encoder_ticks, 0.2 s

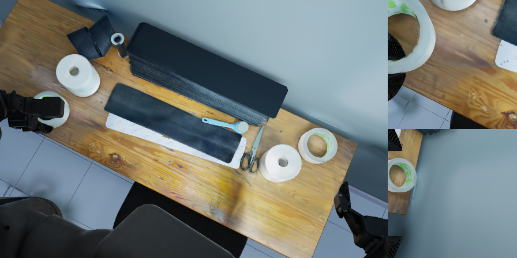R joints 22 -11 -32 -153 2 72 46, 373 -347 262, 79 19 -59, 23 -97 0, 105. L joints 76 63 40 -120 1 30 -48, 170 497 71, 4 -8 -100, -89 -45 0, 17. Camera 161 6 1133, 17 9 -98, 44 -90 0
2296,1918,1689,306,2072,2868,2571,105,2913,2766,2503,679,2055,2391,1507,17

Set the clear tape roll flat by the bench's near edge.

2296,1918,1689,306,2072,2868,2571,105,2920,2760,2515,671,2051,2393,1503,0
